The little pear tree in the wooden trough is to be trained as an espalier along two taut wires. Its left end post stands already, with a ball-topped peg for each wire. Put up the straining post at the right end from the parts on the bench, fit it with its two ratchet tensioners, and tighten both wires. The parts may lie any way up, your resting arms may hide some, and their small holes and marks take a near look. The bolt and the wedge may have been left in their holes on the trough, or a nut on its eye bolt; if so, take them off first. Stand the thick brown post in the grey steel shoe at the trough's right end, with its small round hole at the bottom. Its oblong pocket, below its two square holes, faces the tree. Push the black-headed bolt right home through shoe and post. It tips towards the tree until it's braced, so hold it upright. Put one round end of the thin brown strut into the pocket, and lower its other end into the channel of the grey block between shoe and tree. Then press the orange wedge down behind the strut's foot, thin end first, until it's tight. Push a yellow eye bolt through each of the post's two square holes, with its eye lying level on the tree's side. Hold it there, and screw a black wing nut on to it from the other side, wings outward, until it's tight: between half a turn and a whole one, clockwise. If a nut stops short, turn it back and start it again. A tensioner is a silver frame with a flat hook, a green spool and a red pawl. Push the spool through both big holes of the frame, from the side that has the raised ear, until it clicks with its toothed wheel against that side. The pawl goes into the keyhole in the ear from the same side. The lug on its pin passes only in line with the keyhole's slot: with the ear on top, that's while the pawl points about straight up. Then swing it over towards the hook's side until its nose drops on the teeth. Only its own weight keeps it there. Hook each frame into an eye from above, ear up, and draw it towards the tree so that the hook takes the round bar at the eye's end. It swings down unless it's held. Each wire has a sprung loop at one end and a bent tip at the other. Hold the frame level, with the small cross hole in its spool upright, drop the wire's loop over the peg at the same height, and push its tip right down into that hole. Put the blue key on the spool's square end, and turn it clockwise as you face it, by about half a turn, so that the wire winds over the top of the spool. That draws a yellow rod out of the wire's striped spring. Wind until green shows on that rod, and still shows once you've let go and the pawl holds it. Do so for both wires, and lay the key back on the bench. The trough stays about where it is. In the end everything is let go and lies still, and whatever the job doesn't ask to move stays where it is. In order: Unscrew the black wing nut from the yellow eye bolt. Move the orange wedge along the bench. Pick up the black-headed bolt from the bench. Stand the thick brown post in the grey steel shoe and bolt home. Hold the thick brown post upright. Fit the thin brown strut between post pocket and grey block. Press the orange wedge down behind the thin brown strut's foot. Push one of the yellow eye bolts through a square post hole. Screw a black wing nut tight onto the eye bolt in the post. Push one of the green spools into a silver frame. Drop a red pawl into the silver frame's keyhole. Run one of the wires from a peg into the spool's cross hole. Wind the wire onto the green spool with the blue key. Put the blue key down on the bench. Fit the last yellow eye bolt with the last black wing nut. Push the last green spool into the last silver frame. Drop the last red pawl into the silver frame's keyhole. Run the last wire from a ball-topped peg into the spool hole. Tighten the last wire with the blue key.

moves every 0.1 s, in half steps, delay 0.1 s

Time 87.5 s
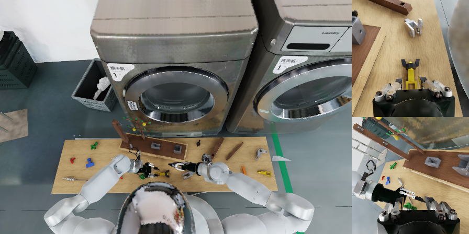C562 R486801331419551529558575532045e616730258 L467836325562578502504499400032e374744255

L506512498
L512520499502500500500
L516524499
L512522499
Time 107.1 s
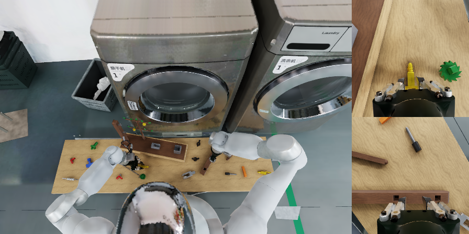C562 R555827343500600497445497416034e599682306 L440844337541591502501502400024e375743259

R547498485498522498500e511480487
R557496484498532498500e515474485
R549500487498520496500
R547502485500522498500
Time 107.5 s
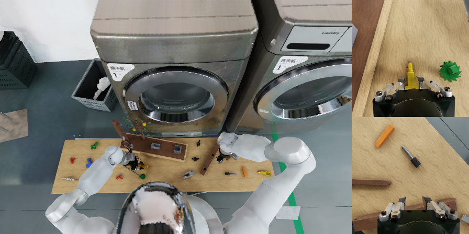C562 R567827340501600495430497429034e604679301 L440844337541591502501502400024e375743259

R559502486500532500500e515482481
R545502487498522500500e498474498
R555504488498522496500
R561508484498532498500
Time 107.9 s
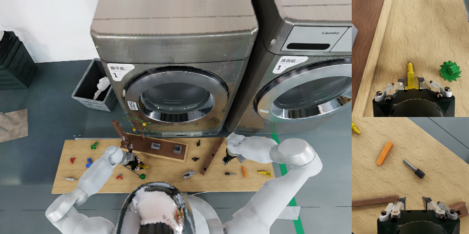C562 R575827338500600495418497443034e606676299 L440844337541591502501502400024e375743259

R549506489500522498500e504488494
R547508487500522498500e498486500
R559510484498530498500
R551512485498522498500
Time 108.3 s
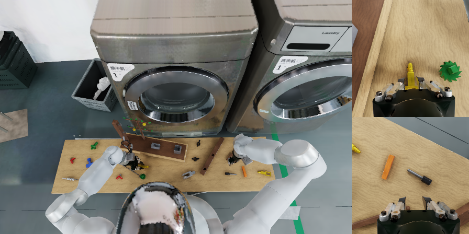C562 R584828336500600495409498458034e607675297 L440844337541591502501502400024e375743259

R547514487498520498500
R545516487498524500500e498500502
R549516489500524498500e496498504
R543512491500518496500
